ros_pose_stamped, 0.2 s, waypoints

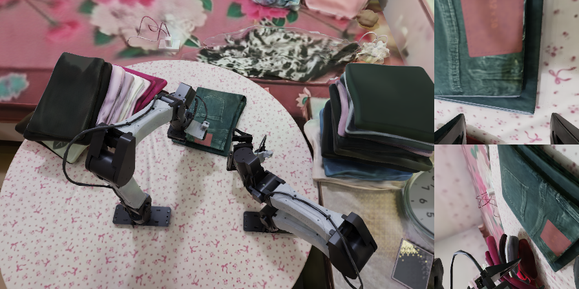R 244 -80 149, 88 29 -37, -41 9 -91, 98. L 310 108 94, 22 -4 -97, -94 24 -22, 65. Camera -190 -39 944, 47 2 -88, 5 -100 1
right_pose: {position: {x: 0.2435, y: -0.0804, z: 0.1488}, orientation: {x: -0.616, y: 0.553, z: -0.278, w: 0.487}}
right_gripper: {position: 0.0982}
left_pose: {position: {x: 0.3103, y: 0.1081, z: 0.0942}, orientation: {x: -0.609, y: 0.785, z: -0.085, w: 0.075}}
left_gripper: {position: 0.0652}

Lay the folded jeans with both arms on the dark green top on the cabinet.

right_pose: {position: {x: 0.2446, y: -0.0799, z: 0.1543}, orientation: {x: -0.611, y: 0.552, z: -0.275, w: 0.495}}
left_pose: {position: {x: 0.3127, y: 0.1069, z: 0.0832}, orientation: {x: -0.611, y: 0.787, z: -0.070, w: 0.052}}
left_gripper: {position: 0.0657}
